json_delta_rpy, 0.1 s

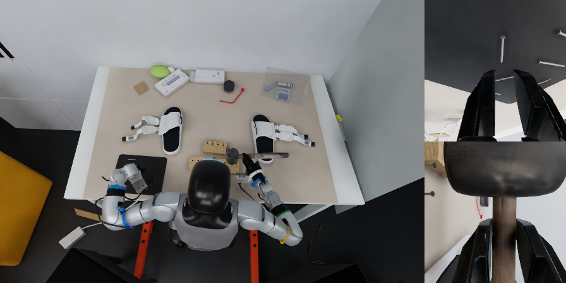R 275 -128 107, 84 53 -7, 6 3 100, 20. L 163 346 43, 26 22 -94, -63 77 0, 16. Camera -175 -16 1037, 48 3 -88, 10 -99 2

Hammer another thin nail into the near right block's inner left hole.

{"right": {"grip": 0.00}, "left": {"position": {"x": 0.2, "y": -0.6, "z": -3.3}, "rotation": {"roll": -0.1, "pitch": 0.0, "yaw": 0.0}}}
